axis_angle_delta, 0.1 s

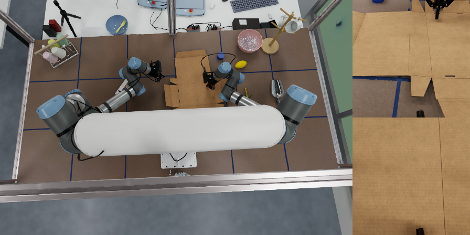R 490 -260 22, -2 26 -97, 100 6 0, 0. L 550 92 105, 3 -56 -83, -100 -7 1, 0. Camera -148 13 1628, 24 0 -97, -5 -100 -1

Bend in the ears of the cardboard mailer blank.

right position: -0.1 0.2 -0.3
left position: 0.2 -1.5 -3.7; rotation: -0.58 -0.37 -0.72 0.9; gripper: 0.0
